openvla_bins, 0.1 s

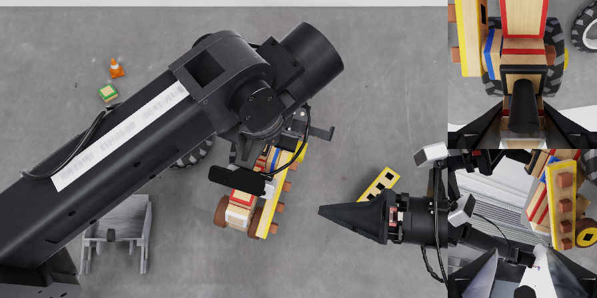R 130 80 498, -96 -7 27, 26 18 95, 45. L 60 -38 558, 17 4 98, -94 -29 18, 31. Camera 716, 1 -51 -86

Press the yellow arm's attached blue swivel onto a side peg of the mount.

128 128 129 127 128 128 132 130 130 135 128 126 125 0
